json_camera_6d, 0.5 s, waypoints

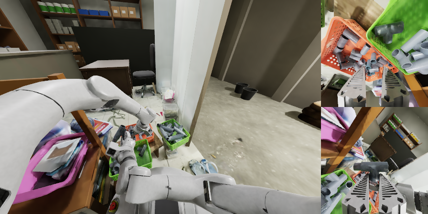R -244 190 630, -40 -24 89, 50 -87 -1, 35. L -227 239 811, -48 56 68, -43 52 -73, 65. Base. Camera 759, 0 -84 -55
{"right": {"position": [-0.244, 0.190, 0.630], "rotation": [-0.770, -0.437, -0.465, 0.498, -0.867, -0.010], "gripper": 0.035}, "left": {"position": [-0.227, 0.239, 0.811], "rotation": [0.764, 0.645, 0.009, -0.434, 0.523, -0.733], "gripper": 0.065}, "base": [0.000, 0.000, 0.000]}

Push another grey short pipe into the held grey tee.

{"right": {"position": [-0.252, 0.185, 0.640], "rotation": [-0.780, -0.407, -0.475, 0.474, -0.880, -0.026], "gripper": 0.000}, "left": {"position": [-0.232, 0.244, 0.818], "rotation": [0.754, 0.657, 0.003, -0.450, 0.520, -0.726], "gripper": 0.066}, "base": [0.000, 0.000, 0.000]}
